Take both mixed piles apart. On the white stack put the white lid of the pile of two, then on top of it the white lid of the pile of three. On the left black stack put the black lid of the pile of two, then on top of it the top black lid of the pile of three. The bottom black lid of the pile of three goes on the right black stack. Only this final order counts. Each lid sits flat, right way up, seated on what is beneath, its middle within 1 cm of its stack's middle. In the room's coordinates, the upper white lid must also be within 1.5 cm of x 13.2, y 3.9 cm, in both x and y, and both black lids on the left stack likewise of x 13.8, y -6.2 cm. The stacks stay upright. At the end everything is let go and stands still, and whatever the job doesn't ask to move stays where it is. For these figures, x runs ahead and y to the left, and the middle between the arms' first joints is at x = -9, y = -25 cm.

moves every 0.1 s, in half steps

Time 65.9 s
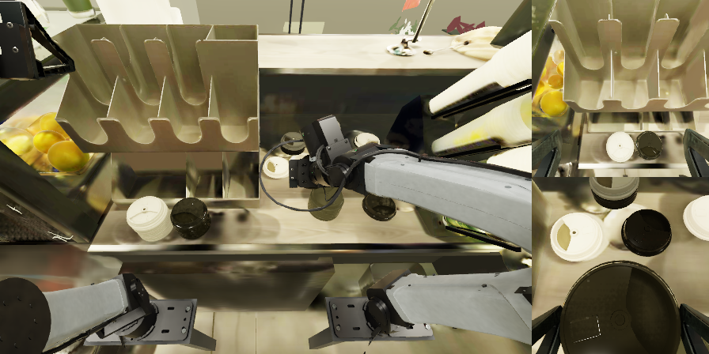C549 R529610352496576565600498509091 L428529325499563578600500501098

R368460411503452503500
R361456424505456504500
R350454434506460507500
R341450444507462509500
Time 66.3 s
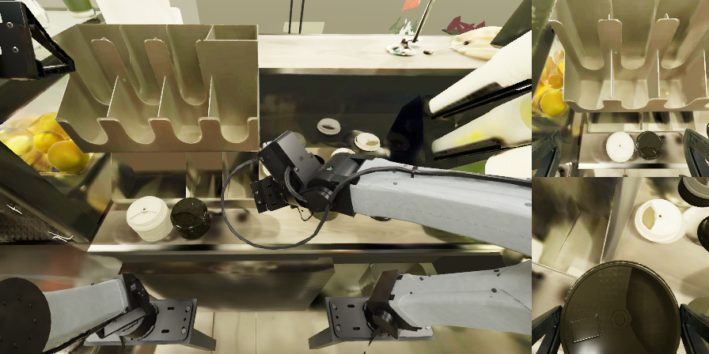C549 R503606336477576561592497539091 L428529325499563578600500501098

R337462455504468510500
R332470466504470510500
R324478480504472510500
R324486487501470509500
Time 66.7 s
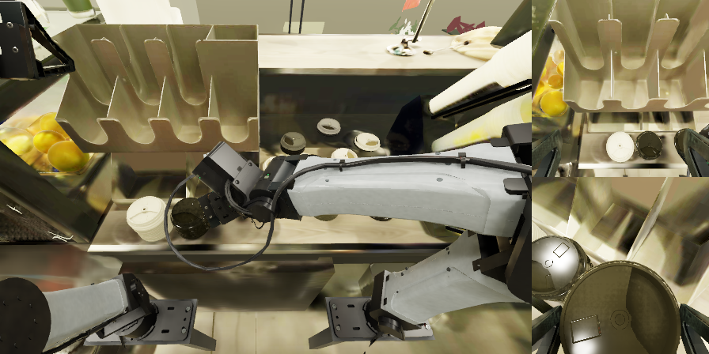C549 R475606330464575555583498556091 L428529325499563578600500501098

R336492494501474507500
R346496496501476507500
R380512498501480507500
R409528502501484507500
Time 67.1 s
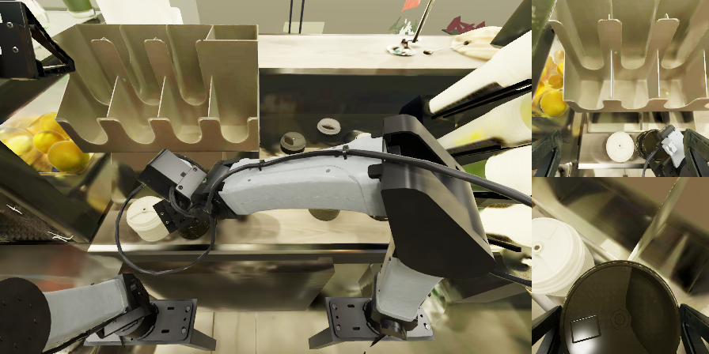C549 R452611330458574552577499564091 L428529325499563578600500501098

R458550498498490499500
R488562493496492494500
R500538496497498497500
R507522499497500497500
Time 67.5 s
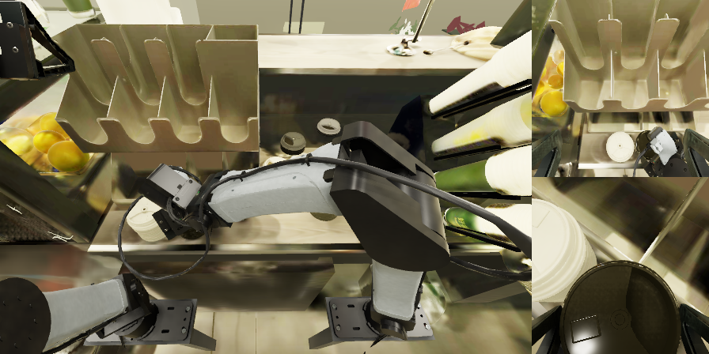C549 R449619330458575551576498565091 L428529325499563578600500501098

R504508500
hold
hold
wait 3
R501502498498500499514
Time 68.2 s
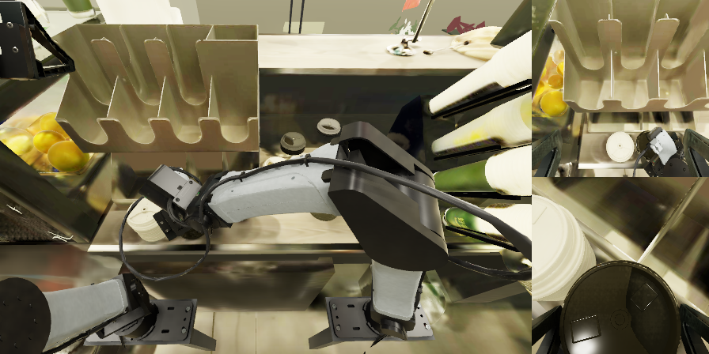C549 R450619330459576551576498565092 L428529325499563578600500501098

R501502498500500500508
R501502498500500500505
hold
hold
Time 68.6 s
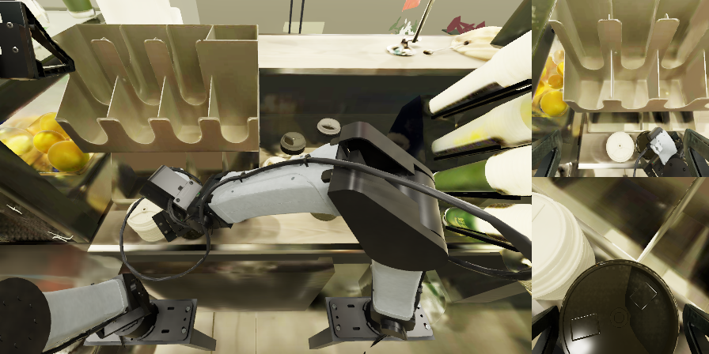C549 R450620330459576551576498565098 L428529325499563578600500501098

hold
R496446498501500507500
R493392497505500515500
R536396495504506512500
R568400497505510513500
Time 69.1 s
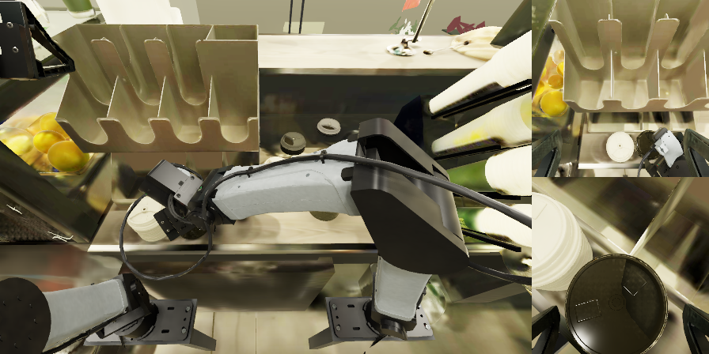C549 R454614328460576550576497565098 L428529325499563578600500501098

R616430502504516512500
R645466510503520508500
R665488520501522503500
R666490522499522502500
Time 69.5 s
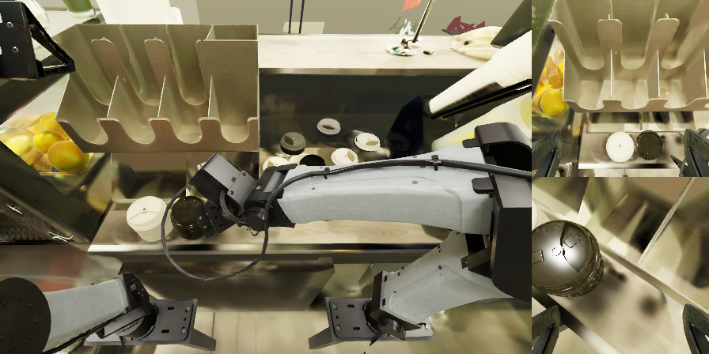C549 R478610328464576554582498558098 L428529325499563578600500501098

R661492533499528502500
R657498545499532502500
R647500564503538503500
R642500575505542504500
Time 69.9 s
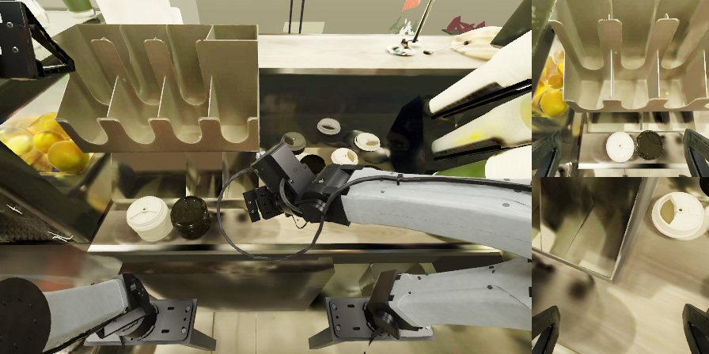C549 R506612337476576561593499537098 L428529325499563578600500501098

R635510587502546501500
R633522593499548497500
R627510608502552501500
R624500620505554504500
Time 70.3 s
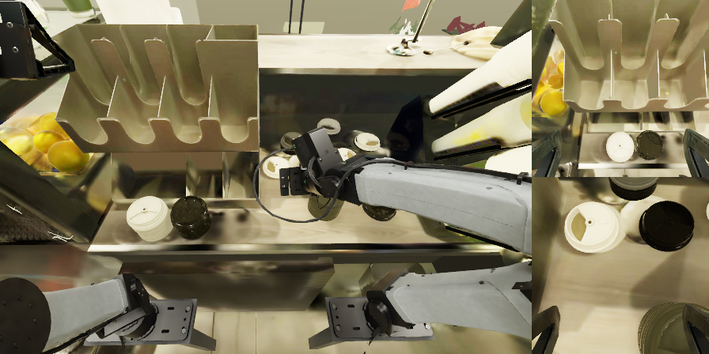C549 R530616354497576565600499506098 L428529325499563578600500501098

R627490623507556503500
R627482628510556502500
R631486625510556502500
R636492622508556501500
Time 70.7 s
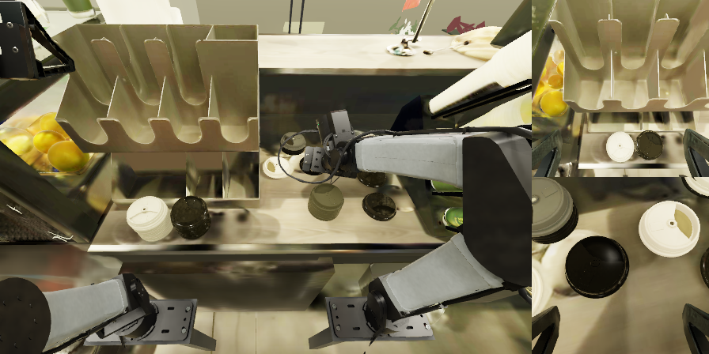C549 R551619373517576563597498476098 L428529325499563578600500501098

R640496618506556500500
R641498614506556500500
R639496609506554500500
R635496603507552499500
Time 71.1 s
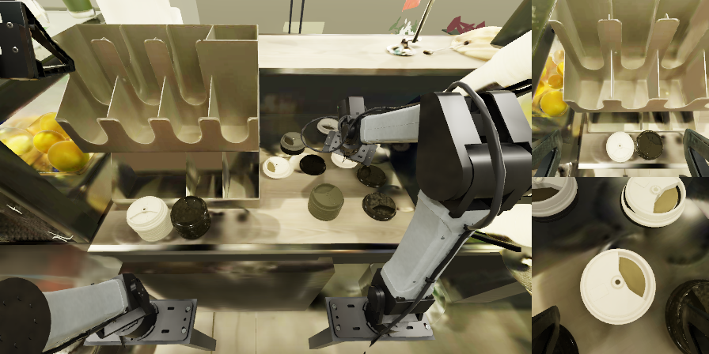C549 R574623391534577555586498449098 L428529325499563578600500501098

R623492596509548499500
R612490585509544499500
R596488572509536499500
R586486563510530497500
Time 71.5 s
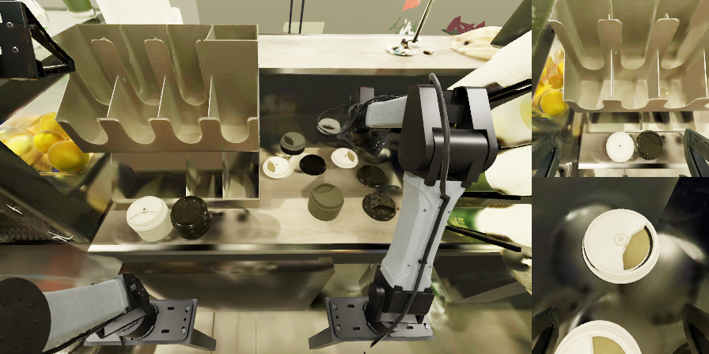C549 R590625403544576547574499433098 L428529325499563578600500501098

R573484554508522497500
R564484545505518498500
R554486542504512500500
R547488543504506500500
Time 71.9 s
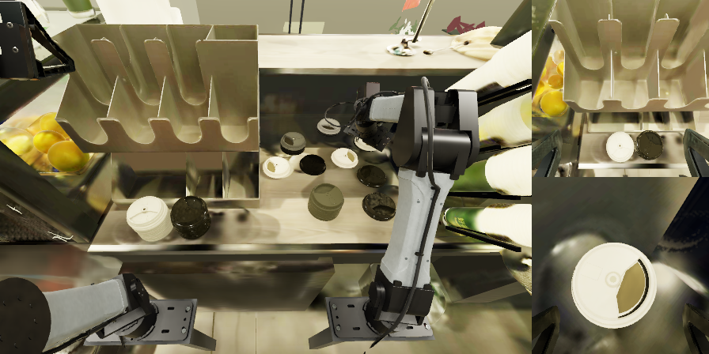C549 R598626410548576545569499428098 L428529325499563578600500501098

R545490542504506500500
R543492543
R526490541503506499500
R512486539503506497500
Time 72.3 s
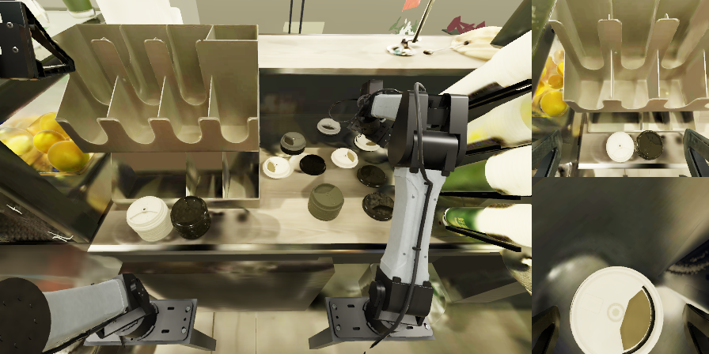C549 R602627416549576543568499426098 L428529325499563578600500501098

R506500522501504498500
R507514505
R507512499
R508510497
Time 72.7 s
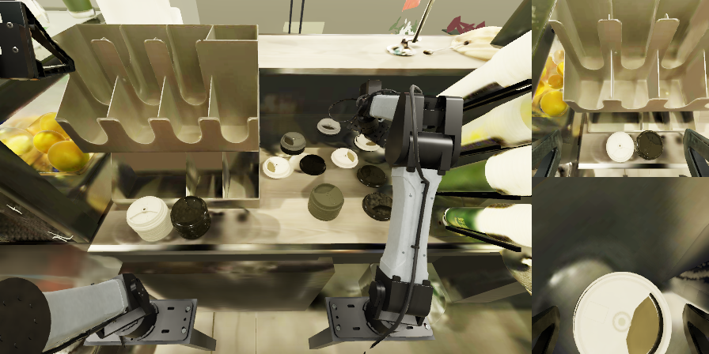C549 R602628417549576543567499426098 L428529325499563578600500501098

R507506494
R506504496
R508504497
R507502499
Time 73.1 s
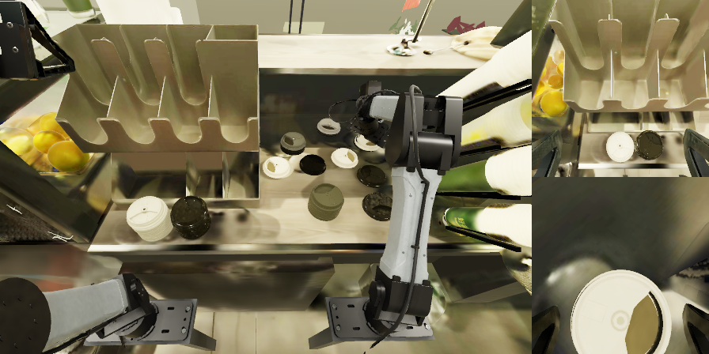C549 R602628417549576543567499426098 L428529325499563578600500501098

R507502499
R507502499
R507502499
R507502499
R505502498
R503502499
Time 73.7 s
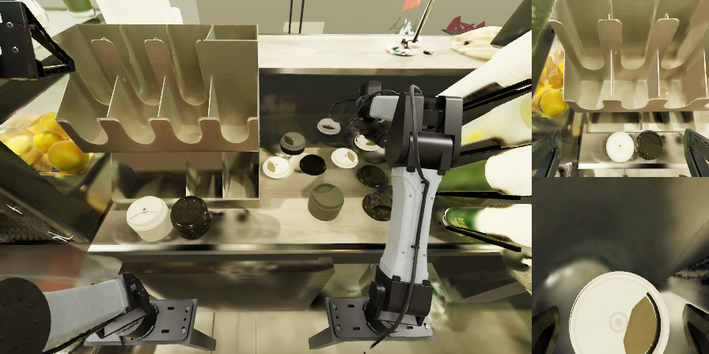C549 R603628417550575543566499425098 L428529325499563578600500501098

hold
hold
R497504501500502496500
R493506501501502492500
R494514500503502493500
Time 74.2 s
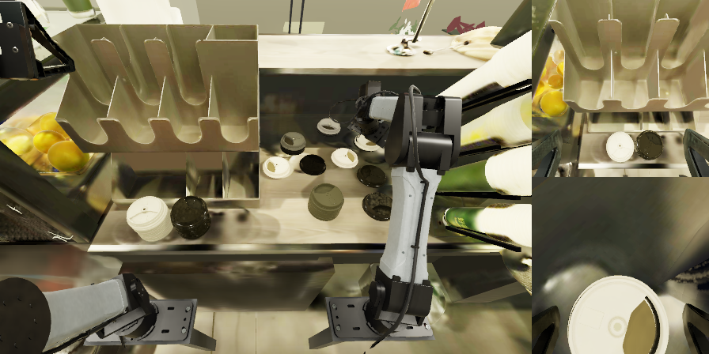C549 R604628417552573543565498424098 L428529325499563578600500501098

R491524496
R491522494
R495516496500498500500
R494510498
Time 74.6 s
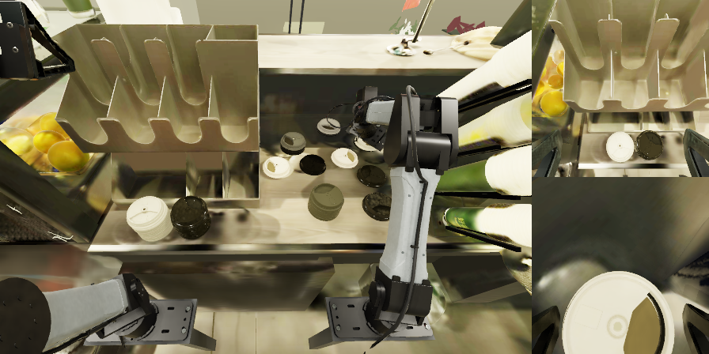C549 R603631417554572544565498424098 L428529325499563578600500501098

R493506497
R494500500
R496498500
R493498501
R494498500
R496498500
R493498501
R495496502
R495496502
R495496502
R495496502
R495496502
R490498503
R485500505
R486502503
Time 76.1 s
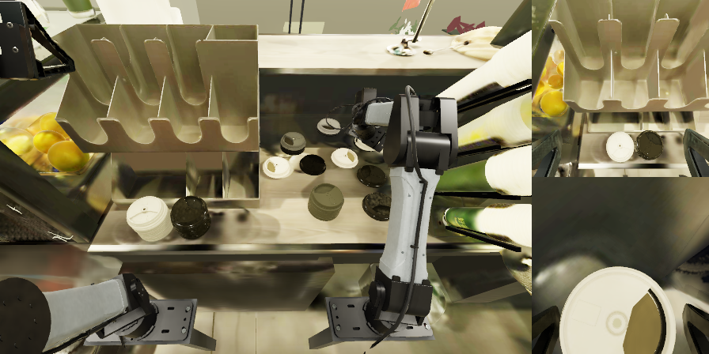C549 R602632417553573544565498424098 L428529325499563578600500501098

R488504502
R494506500
R496510498
R497510497
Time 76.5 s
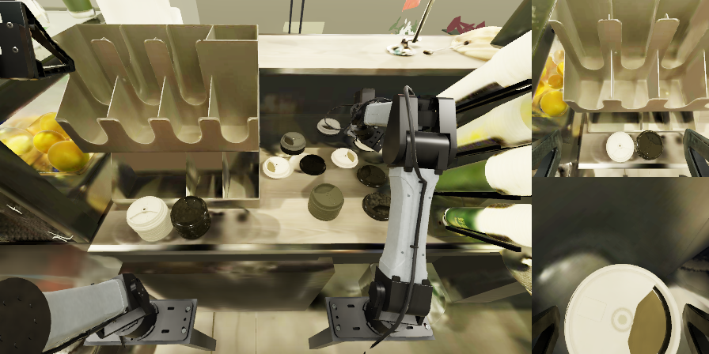C549 R602632417553572544566498424098 L428529325499563578600500501098

R497510497
R497510497
R496506498
R496506498
R496506498
R496506498
R496504498
R498504499
R498504499
R497504501
R498504499
R498504499
R498504499
R498504499
R497506497
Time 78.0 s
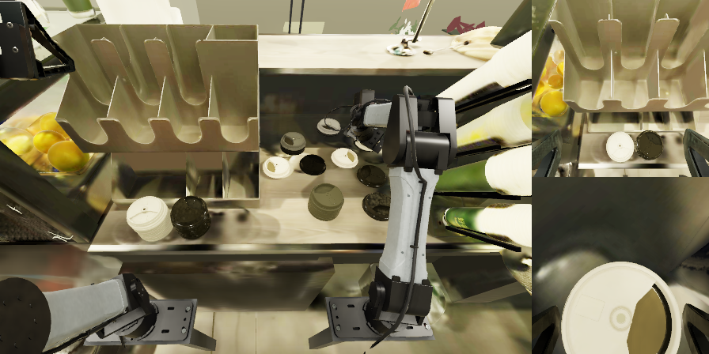C549 R602633416553572544566498424098 L428529325499563578600500501098

R497510497
R497508497497498501500
R496504498
R497500501
R499498502
R499496502
hold
R499496502
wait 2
R498496504
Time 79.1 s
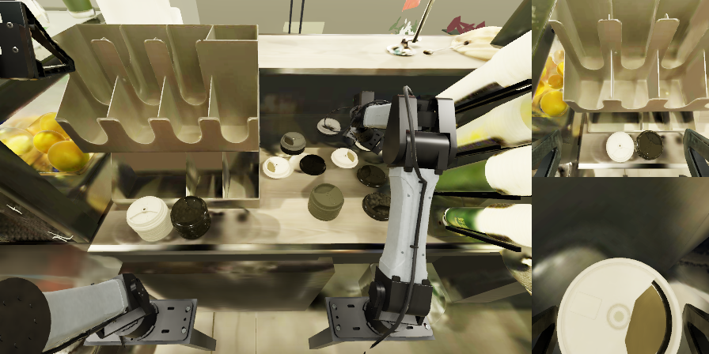C549 R601634416553573544566498424098 L428529325499563578600500501098

R498496504
R498496504
R498496504
R498496504
R498496504
R498496504
R498496504
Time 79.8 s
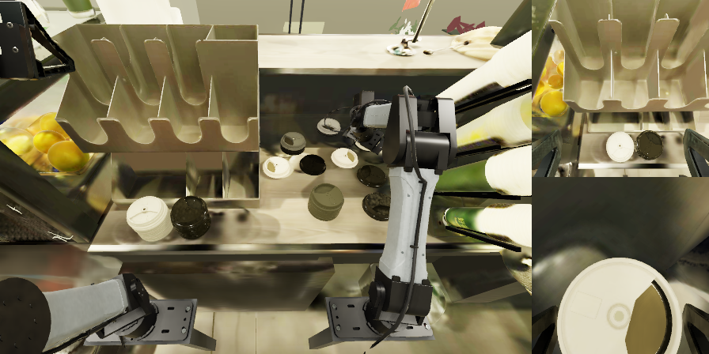C549 R601634416553573543566497425098 L428529325499563578600500501098

R500496504
R500496504
R500496506503500499500
R501494507
R501494507
R501494507504500500500
R502496505
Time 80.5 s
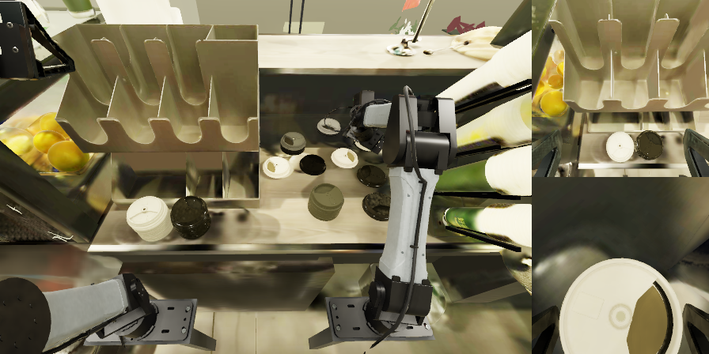C549 R601634416552573544566498425098 L428529325499563578600500501098

R502498505
R503496503
R503496503
R503496503
R503496503
R503496503
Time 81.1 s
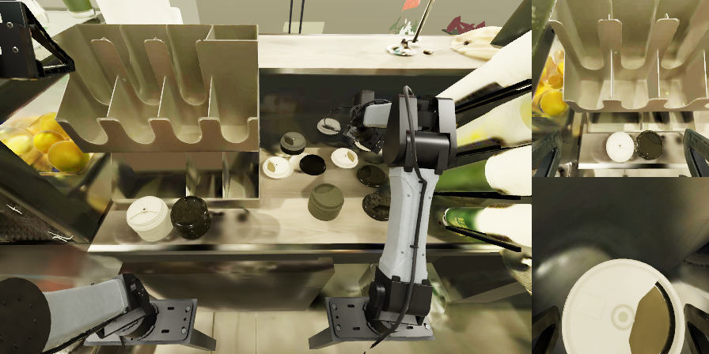C549 R601634416552573544566499425098 L428529325499563578600500501098

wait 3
R503502497
R503502497
R502502496
R502502496
R502502496
R501502498496498498500
R501504498495494496500
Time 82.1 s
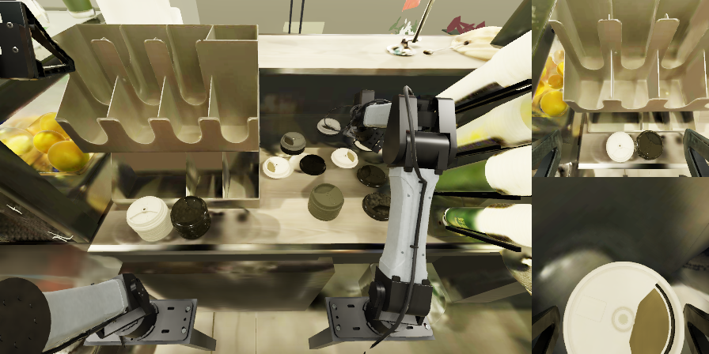C549 R601633417552572545566499425098 L428529325499563578600500501098

R501502498494494498500
R501504498496498498500
R501504498498500499494
R501504498497500501494
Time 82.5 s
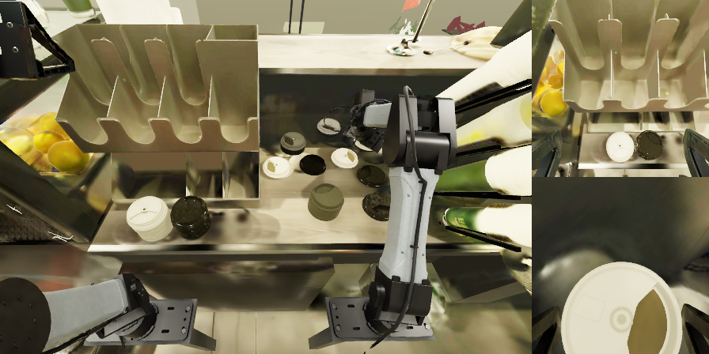C549 R601633417552572545568498426094 L428529325499563578600500501098

R501504498497500501488
R501504498497500501490
R501504498497500501491
R500502500499500502494
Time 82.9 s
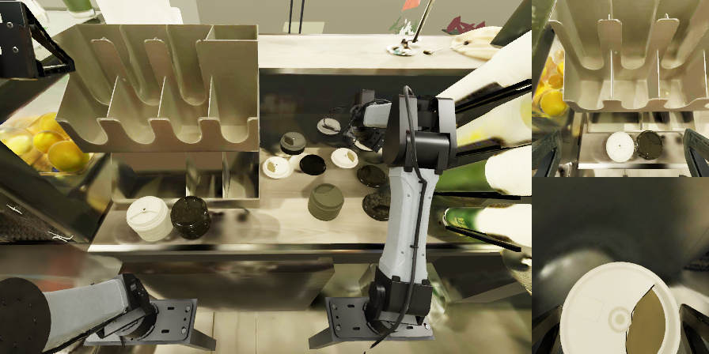C549 R601633417552572545568498426091 L428529325499563578600500501098

R500502500499500502494
R501504498497500501504
hold
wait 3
R498476504504500500500
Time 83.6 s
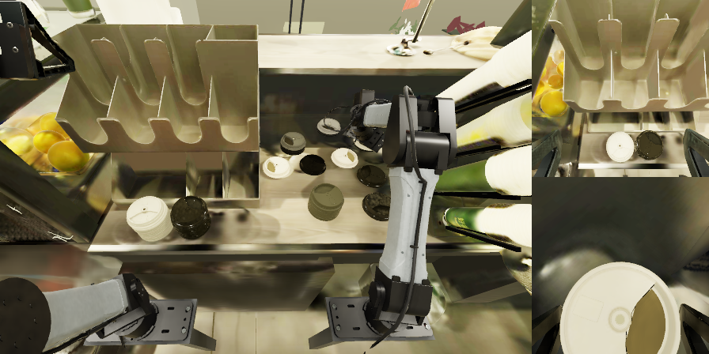C549 R601633417552573545568498426091 L428529325499563578600500501098

R500450506509500499500
R501444507512500498500
R501436509513500499500
R501432509513500499500
R501428509513500499500
R501410513516500498500
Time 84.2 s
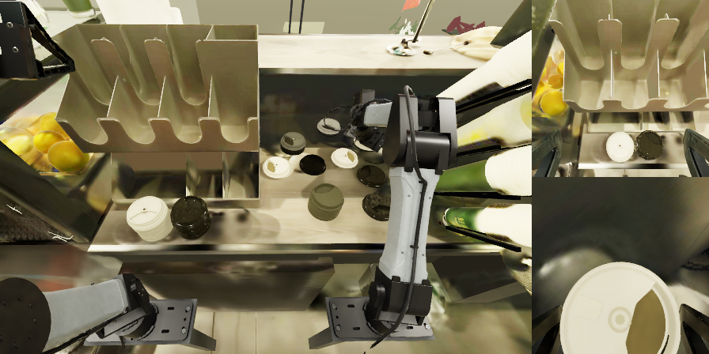C549 R601633416552573545568497426091 L428529325499563578600500501098

R502394520518500499500
R498410510515500500500
R494434498513498501500
R489446489511498500500
